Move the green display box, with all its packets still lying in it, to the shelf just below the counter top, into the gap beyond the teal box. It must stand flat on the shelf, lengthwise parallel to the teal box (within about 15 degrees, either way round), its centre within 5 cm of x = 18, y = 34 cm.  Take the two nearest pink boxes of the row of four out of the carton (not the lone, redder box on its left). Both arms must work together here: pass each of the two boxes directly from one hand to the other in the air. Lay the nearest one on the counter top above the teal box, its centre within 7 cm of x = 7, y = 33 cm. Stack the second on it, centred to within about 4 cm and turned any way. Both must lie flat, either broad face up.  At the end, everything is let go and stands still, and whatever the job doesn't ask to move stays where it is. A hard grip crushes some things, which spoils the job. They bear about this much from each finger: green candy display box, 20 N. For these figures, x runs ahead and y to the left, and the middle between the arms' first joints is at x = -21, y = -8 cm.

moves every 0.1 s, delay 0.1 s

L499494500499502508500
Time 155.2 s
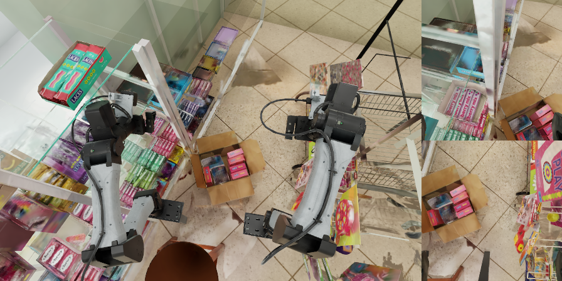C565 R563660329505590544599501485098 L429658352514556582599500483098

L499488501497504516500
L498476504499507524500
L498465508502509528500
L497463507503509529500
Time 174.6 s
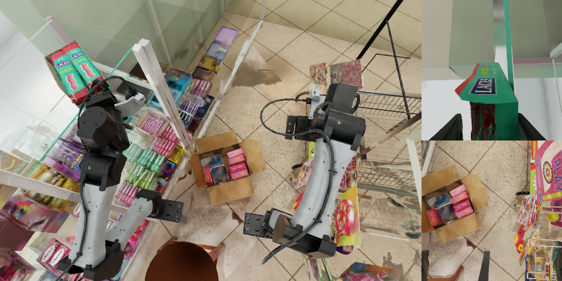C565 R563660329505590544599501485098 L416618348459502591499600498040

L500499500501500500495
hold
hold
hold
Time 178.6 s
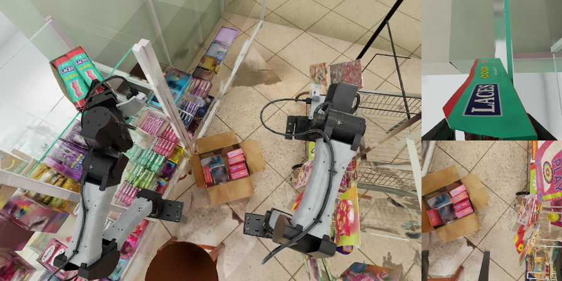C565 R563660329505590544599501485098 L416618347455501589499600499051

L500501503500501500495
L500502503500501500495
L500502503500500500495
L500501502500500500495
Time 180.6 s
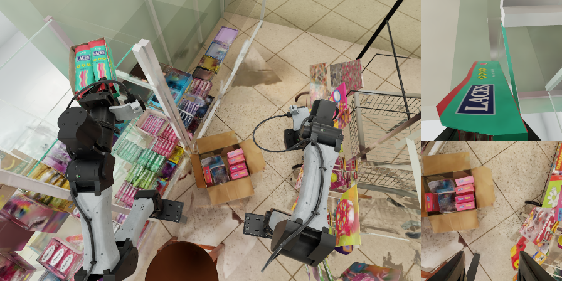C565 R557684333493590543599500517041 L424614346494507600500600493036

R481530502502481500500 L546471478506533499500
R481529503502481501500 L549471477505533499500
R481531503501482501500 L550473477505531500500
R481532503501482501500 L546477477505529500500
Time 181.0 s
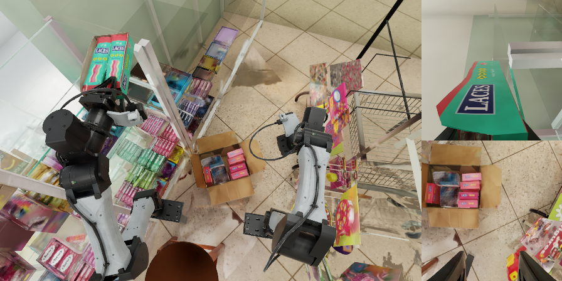C565 R553694334487589543594498533041 L435609342523504597500600496036

R481536503500481501500 L541493476504525500500
R481537502499481501500 L538506475504522500500
R482533502499483502500 L528521475503514500500
R484529501499484502500 L519531478502507500500
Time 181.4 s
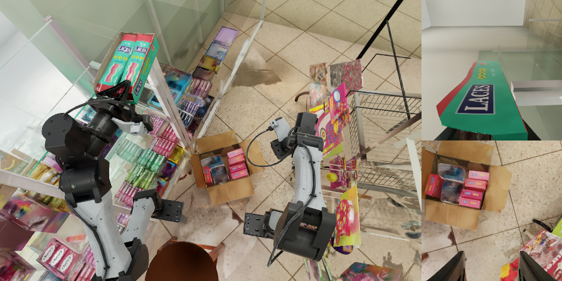C565 R549706335480590539587498549041 L445611337543502590499600498036

R485525501500486502500 L510533482
R485525501500486502500 L501534486502496500500
R484526501499486502500 L494534490502492500500
R485525500499487502500 L492531491502490500500
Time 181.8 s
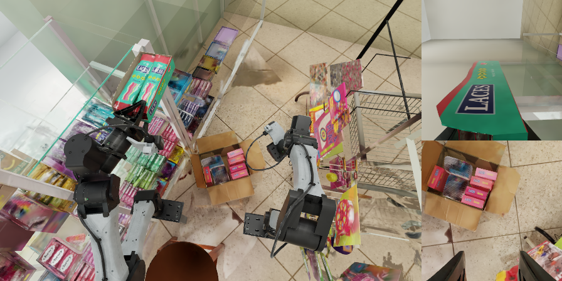C565 R547713337476590537581498559041 L449626332546503589499600497036

R484528500499486502500 L486530494502487500500
R484530500500485502500 L481531495503484500500
R485525499499488502500 L480522498503484499500
R484527498499487502500 L475517501503481499500
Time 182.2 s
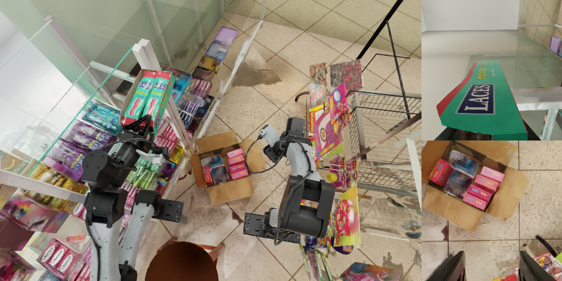C565 R544722338472590533573498568041 L447639330539504592498600496036

R484529501500485502500 L469513504503477499500
R482535499498483502500 L463508507503474499500
R481537497498482502500 L458501511503471499500
R481536498499482502500 L454495513504470499500
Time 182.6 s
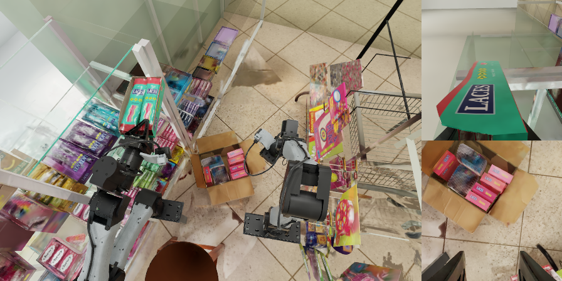C565 R541732339468590529563497578041 L440643333520503598498600497036

R481536498499482502500 L455495513503470499500
R481536498499482502500 L457498515501471499500
R481536498499482502500 L457500516500470499500
R482535499499482502500 L455499515500469499500
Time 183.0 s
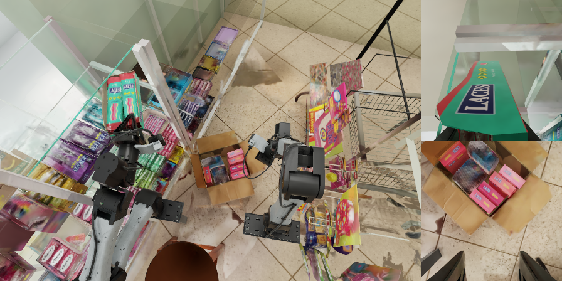C565 R537745340464591522549498587041 L429642338493500600499600500036

R482534501500482502500 L455499513500469499500
R483531505501482502500 L457499513501469499500
R483529510502482502500 L461501514501469499500
R483529512503482503500 L471506519501470498500
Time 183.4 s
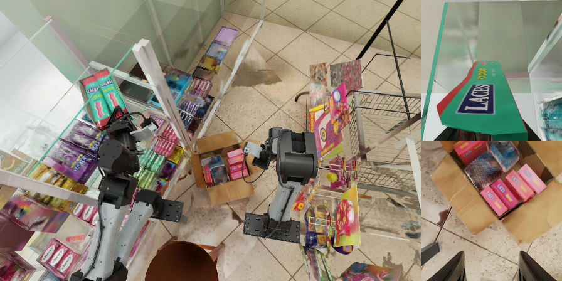C565 R533757338461592512533502594041 L418641345465498594500600502036

R483530511503482503500 L479510523500470498500
R484530510502482503500 L492515526498473498500
R484530509502482502500 L501518526498475499500
R487520509503487502500 L501512514499481499500
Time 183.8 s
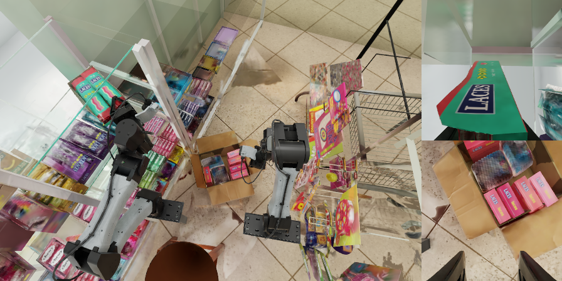C565 R529768340460591504517503599041 L416645357443499582500600502036

R487519508503488503500 L504511511499483499500
R487521509503487503500 L508507514501485499500
R487521508502488503500 L510504515501487499500
R486523505501488502500 L514502518501488499500
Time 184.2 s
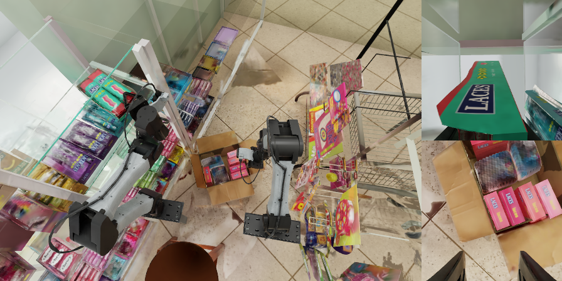C565 R527775341459591500505502600041 L419654365432502574498600496036

R486524506501487502500 L516495520504487498500
R487521506501489502500 L515492517504489498500
R488522505501488502500 L515501517503489498500
R488524505501488502500 L516504518505489497500
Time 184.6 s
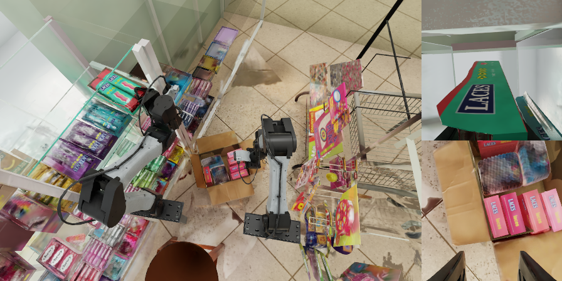C565 R524782343459591496494501600041 L424658373425502567498600495036

R488523504501489502500 L516504517505491498500
R488525501500489502500 L512514510503493498500
R488528501499489502500 L508521504502495499500
R490523502499491502500 L506515501503497498500
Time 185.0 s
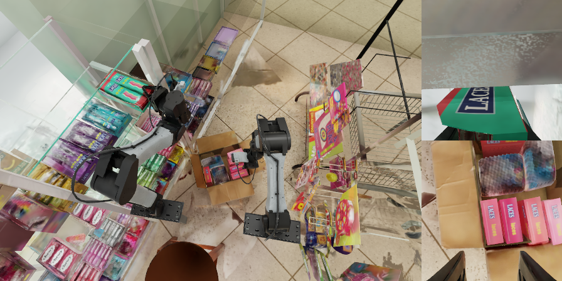C565 R522791345459591493483500599041 L428664379421500561500600499036

R491524500499492502500 L505522499
R491525500500492502500 L504528497499499500500
R492528500500493501500 L504528497498499501500
R492529498499494501500 L504524497497499501500
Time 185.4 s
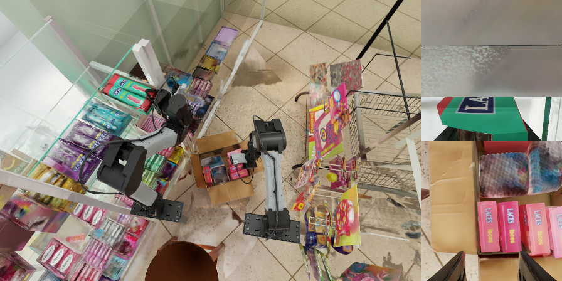C565 R520798345460591490476500597041 L428672379421500561500600499036

R493527499499496501500 L504513497
R495525500500497501500 L504505496
R496523499 L504502496500499500537
R496522499 L504502496500499500537
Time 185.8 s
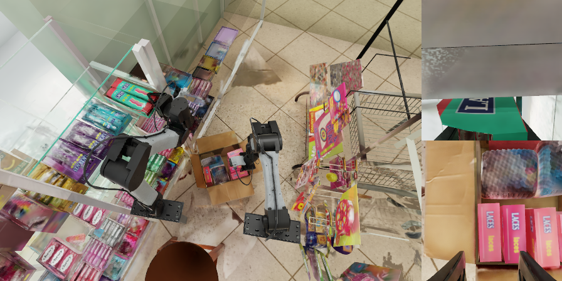C565 R519806345460591488474502596041 L428675379420501561499600498054

R496521500 L509502492500502500518
R496520501 L514502488499504501500
R496518500 L514500486499505501500
R496518500 L512495485500505500500
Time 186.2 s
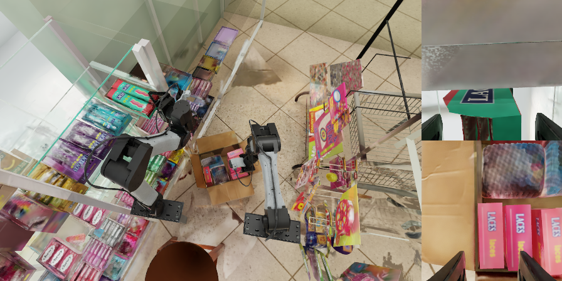C565 R519812345460591487474502596041 L431677377423501564498600496072

R496517499 L510493485501504499500
R496516499 L510493486501504499500
R496515499 L509496487501504499500
R496514500 L508496488501504499500
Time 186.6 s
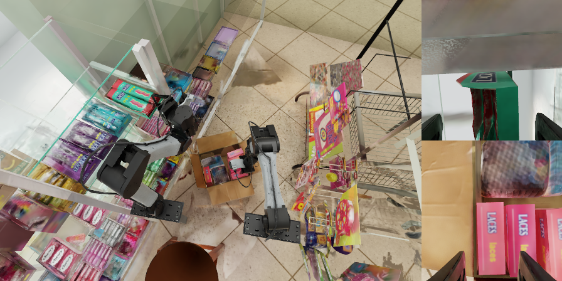C565 R519816344460591487474502596041 L435676374427501568498600496072

R496513500 L508496488501503499500
R496512500 L508496489501503499500
R496512499 L506493489500502500500
R496512499 L503489489500502500500
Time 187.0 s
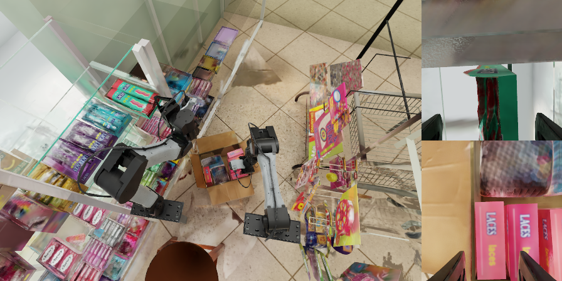C565 R519819345460591487474502596041 L437675371430501571498600496072

R496509499 L501489490
R496508499 L500489492
R496506500 L500491494
R496506499 L500491494
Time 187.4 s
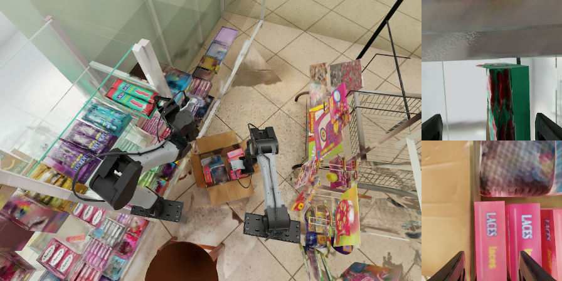C565 R519820345460591487474502596041 L437672370430501572498600496072

R496507499 L500488494501500499500
R496507498 L500486494
R496507498 L500485495503499498500
R496506498 L501487496504499497500
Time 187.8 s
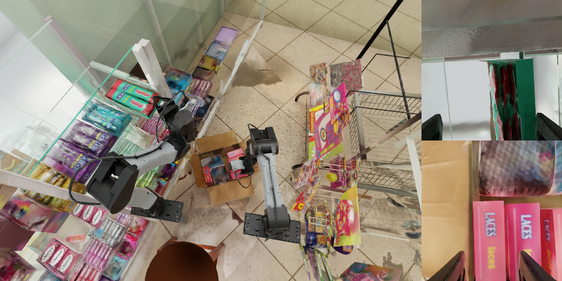C565 R519821345460591487474502596041 L437671368430501572497600495072

R496506499 L502489497503500498500
R496505499 L502489498503500498500
R496505499 L502489498503500498500
R496504498 L502490498503500498500
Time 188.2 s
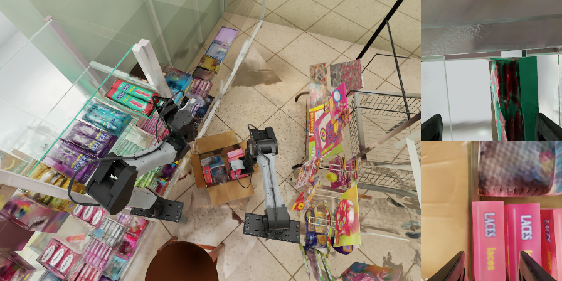C565 R519822344460591487473501596041 L437671368430501572497600495072

R497502499 L502490498503500498500
L501491499502500498500
L501493499
L501495500
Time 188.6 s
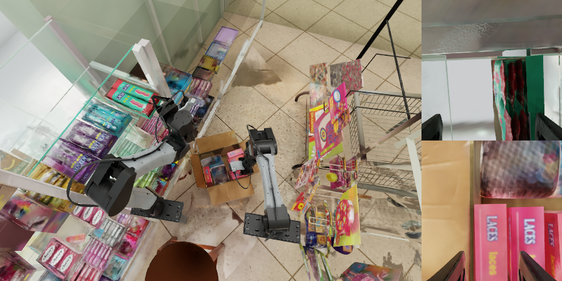C565 R519822344460591487472502596041 L437668368430501572497600496072

L501498500
hold
hold
hold
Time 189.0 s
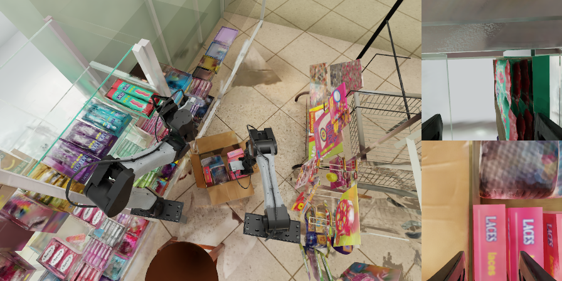C565 R518822344460591487473501596041 L437668368430501572499600497072

hold
R501503500 L497500507
R501505499 L495501512
R501508497 L489502515
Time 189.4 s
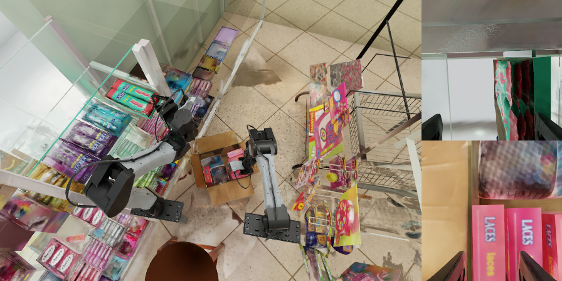C565 R518823345459591488472501596041 L437667368430501572500600498072

R501508495 L483505517
R501508495 L480505517
R501507497 L480505518499503501500
R501507498 L480505518499504501500
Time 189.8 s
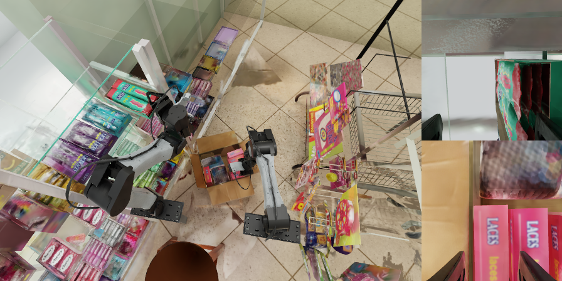C565 R518825344459590487472501596041 L431667372429501570500600499072

R501507498 L479506517498503502500
R501507497 L479507516498503502500
R501507497 L478507515497502502500
R501506497 L485508512497502502500
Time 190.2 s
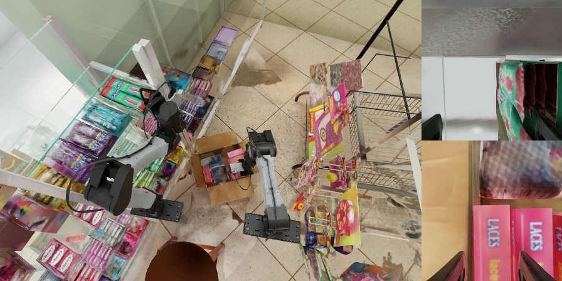C565 R518827343459590487472501596041 L424666375429501571501600500072

R501506498 L492508508496502502500
R501506498 L501507503496504502500
R501506498 L506505499497507502500
R501506498 L510502497497508502500
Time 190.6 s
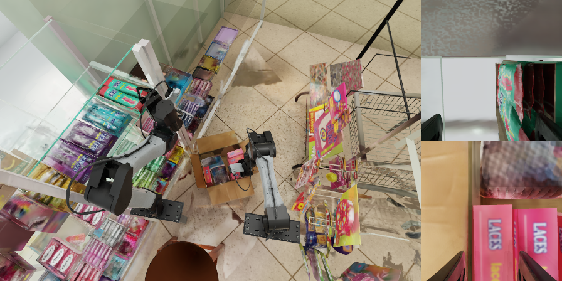C565 R518829343459591488472501596041 L423666376430501572501600499072

R501506498 L511502494497509502500
R501505498 L512506493497509502500
R501505498 L512508493496508503500
R501504498 L511510494495508503500
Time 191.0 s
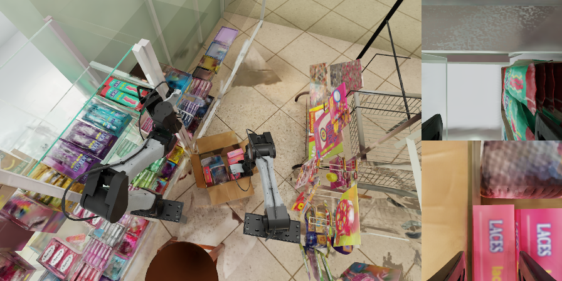C565 R518831343459591488472501596041 L426663374435500576502600501072

R501504498 L510511495495507503500
R501503498 L507511496496506503500
R501503498 L507512497496506503500
R501503499 L507512497496506503500
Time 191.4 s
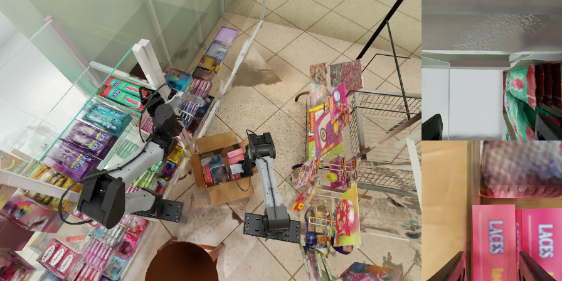C565 R518832343459591488472501596041 L428662373438500579501600501072

R501504499 L508511496496506503500
R501504498 L508511496496506503500
R501503497 L506513497495505503500
R501502497 L503514499495504504500
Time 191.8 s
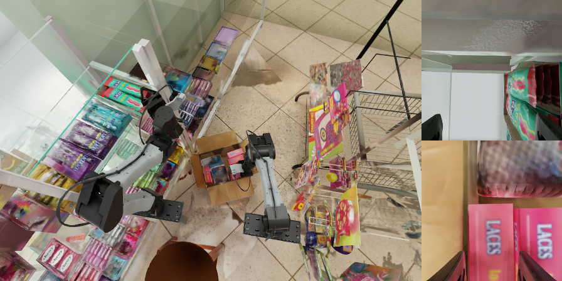C565 R518832343459591488472500596041 L430661371441500581502600502072

R501501497 L502514500495503503500
R501501498 L502514500496503503500
R501501498 L502513500496502503500
L502513500496502503500
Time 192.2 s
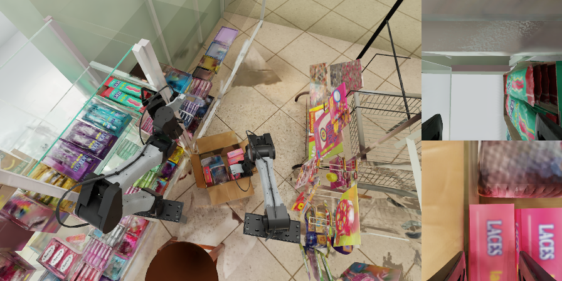C565 R518833343459591488472500596041 L430662371442501581501600500072

L502510500497502502500
L502507500498502502500
L501504500
hold
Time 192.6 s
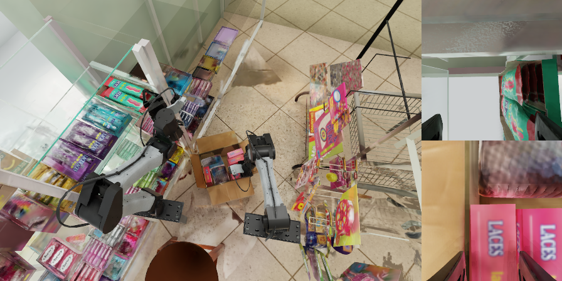C565 R518833343459591488472500596041 L431664371443501582499600498072

hold
hold
hold
L504503496500499500500
L508506491501498499500
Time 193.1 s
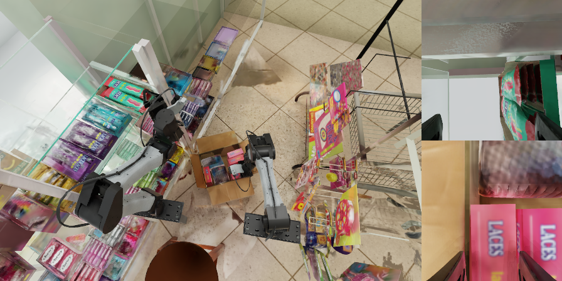C565 R518833343459591488472500596041 L431665371444501583499600498072

L506508491500495500495
L499510492499492500495
L495512493499490501495
L494512493499490500495
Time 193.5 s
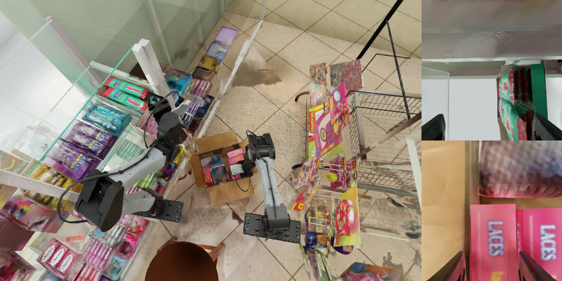C565 R518833343459591488472500596041 L434666369443500582500600500067

L494513493498490501495
L494512493498489501495
L494512494499489500495
L494512493498490501495
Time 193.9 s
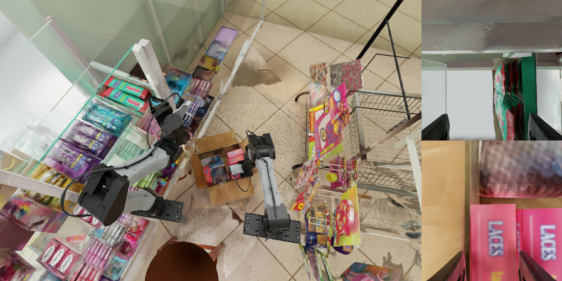C565 R518833343459591488472500596041 L434669368437500578499600499060

L495512493499490500495
L495512493499490500495
L495512494499490501495
L494511495499491500495
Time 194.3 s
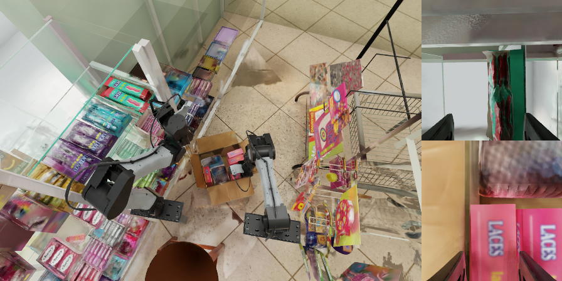C565 R518833343459591488472500596041 L434672367432500573500600500053

L491510498497493501495
L487507501498496501495
L484504504500497500495
L481504505500497500495
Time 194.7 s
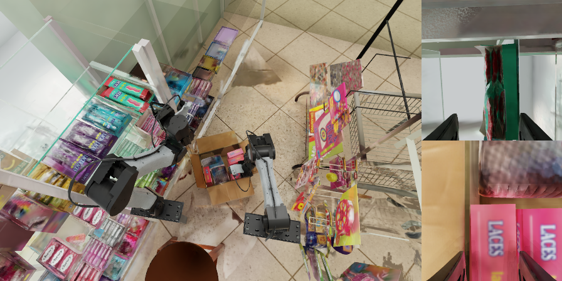C565 R518833343459591488472500596041 L432674367430501571499600498046

L482503507499498500495
L482503508499499500495
L483502508499499500495
L485502507500500500495
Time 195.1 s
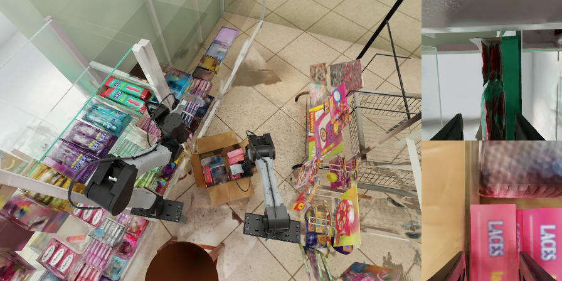C565 R518833343459591488472500596041 L427674369429501570499600498039

L488502506500500500495
L488501505500499500495
L488501504499499500495
L487501504499498500495
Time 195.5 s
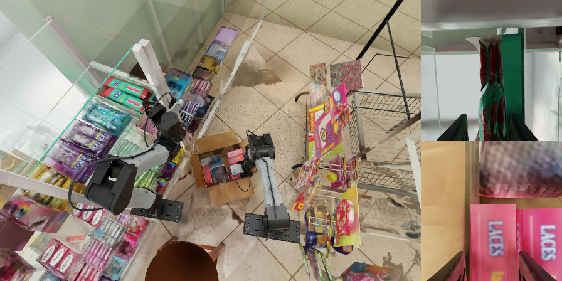C565 R518833343459591488472500596041 L424674370429501571499600498032

L487501503500498500495
L489500502500498500495
L491501501500498500495
L493501501500498500495
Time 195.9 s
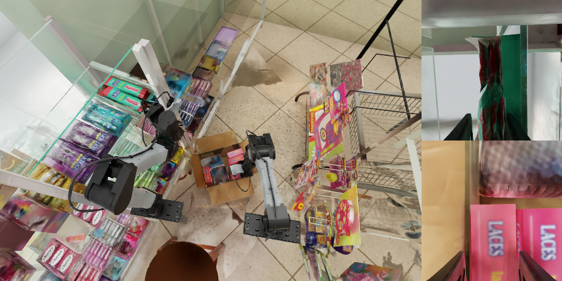C565 R518833343459591488472500596041 L423674371429501571499600498025

L493501500500498500495
L493501500499498500495
L493501500499498500495
L494501500499498500495
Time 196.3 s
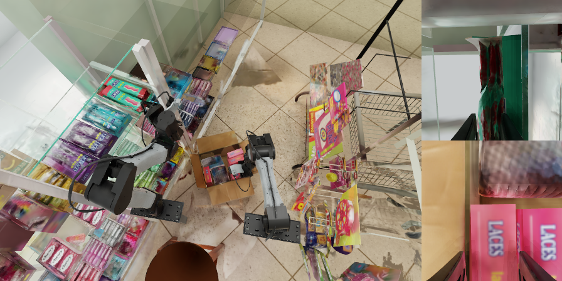C565 R518833343459591488472500596041 L422674371429501571499600498018

L496501499499498500495
L497502499499498500495
L498502500499498500495
L498502500499499500495
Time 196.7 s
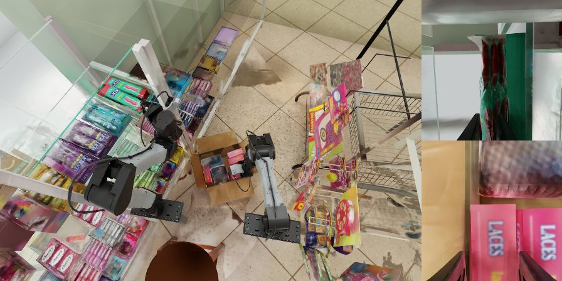C565 R518833343459591488472500596041 L422674371429500571499600499012

L498503500499498500495
L498504500498499500495
L499504500498499500495
L499504500499499500495
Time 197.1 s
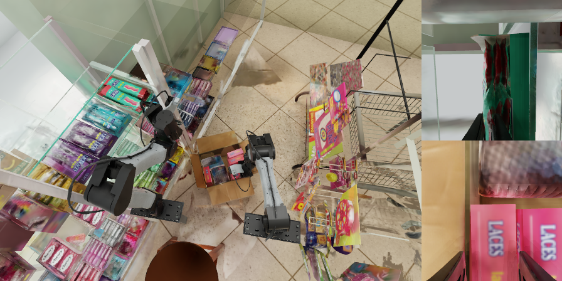C565 R518833343459591488472500596041 L421673371429500571499600499008

L499504500499498500507
L499505500
L498501501
L497498503
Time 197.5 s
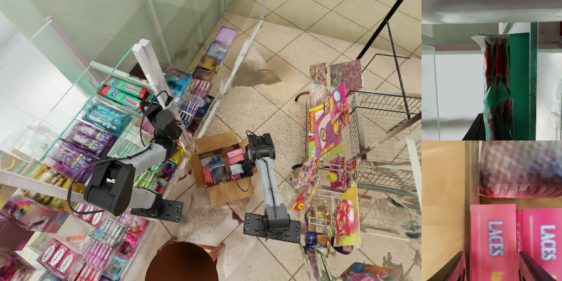C565 R518833343459591488472500596041 L421673371429500571499600499008

L494495504
L492494504500500500500
L492494505
L492494505
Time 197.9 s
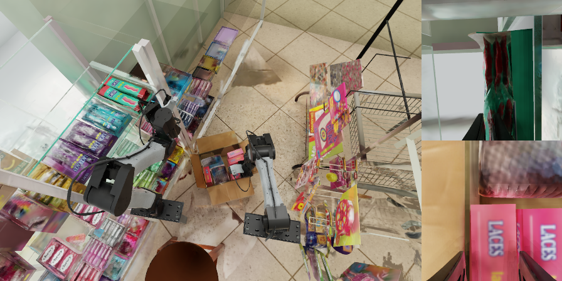C565 R518833343459591488472500596041 L419673372428501569499600496008

L495495504500500499500
L498497503
L500498503498501497514
L500499502495503494500
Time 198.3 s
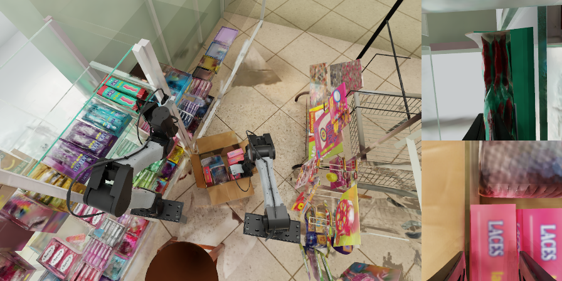C565 R518833343459591488472500596041 L417674372428504569498600492014

L500496502495505490500
L501494502496506486495
L502493503496506485500
L503490505497507484500
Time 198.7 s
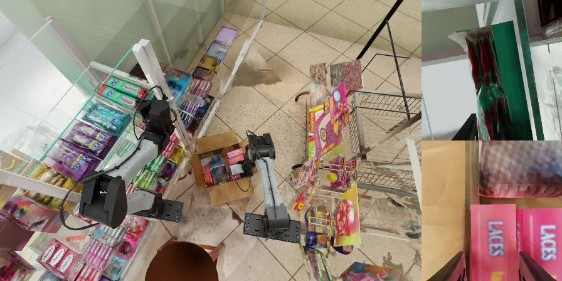C565 R518833343459591488472500596041 L417674372432520571504597476017

L503489506498507484508
L504488507498507484508
L506485507499507485508
L507484506500506486500
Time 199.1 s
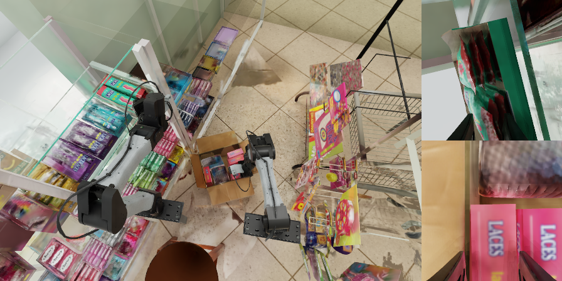C565 R518833343459591488472500596041 L416674372439536571514592465026

L515483500503505490500
L522483495506504493500
L526483492507503495500
L526483492507502496500
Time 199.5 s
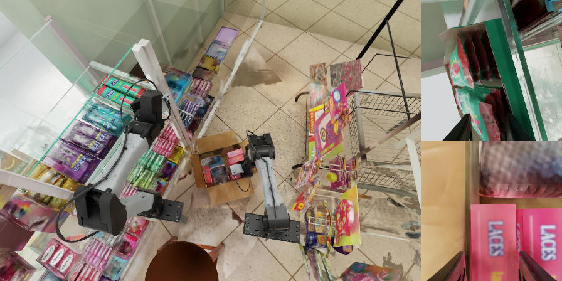C565 R518833343459591488472500596041 L419674370445543571519590461028

L520482492508500497500
L512480495508499498500
L510480496508499498500
L511481497507500498500
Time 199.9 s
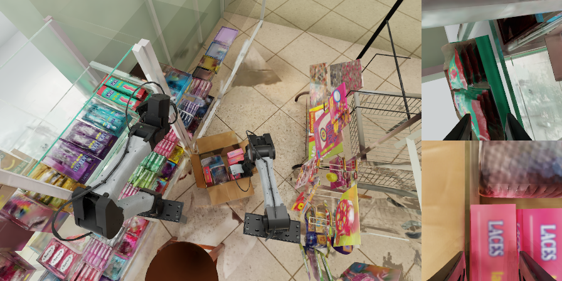C565 R518833343459591488472500596041 L423674367446543572519590461028

L513482497507501498500
L513481497507500498500
L512481497507500498500
L512481497507500498500
